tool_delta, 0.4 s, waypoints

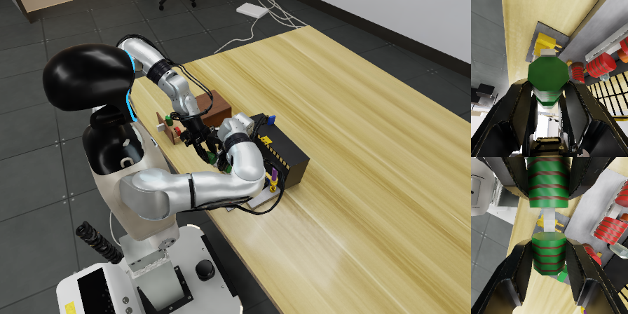R -31 680 550, -27 96 6, 56 11 82, 30. L -71 678 578, 38 85 -36, 56 10 82, 30. Camera 790, 0 76 65, 100 0 0

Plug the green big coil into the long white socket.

R500500500500500500470 L499501485501500500515
